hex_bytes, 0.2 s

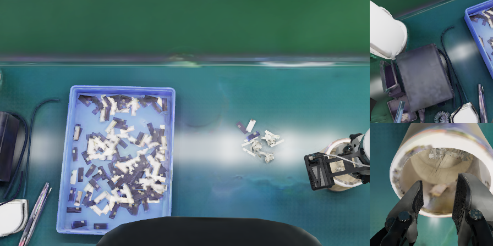R 349 883 146, 0 100 -1, -18 1 98, 31. L -448 691 175, 32 57 76, 93 -2 -38, 120. Camera 984, 0 97 26, 100 0 0

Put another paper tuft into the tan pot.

96390D6FB7EC7FC71BBF6800800800800800800000
